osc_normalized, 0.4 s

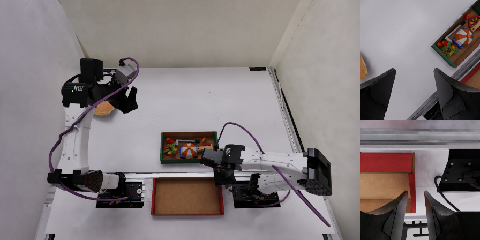R 14 -151 55, -1 -2 -100, 2 -100 2, 29. L 279 222 309, 52 -52 -68, -69 -72 3, 66. Camera -181 18 937, 51 1 -86, 0 -100 -1

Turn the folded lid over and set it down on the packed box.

[0.005, -0.003, -0.091, -0.004, -0.004, -0.004, 0.32, -0.002, 0.001, -0.014, 0.003, 0.012, -0.001, -0.52]
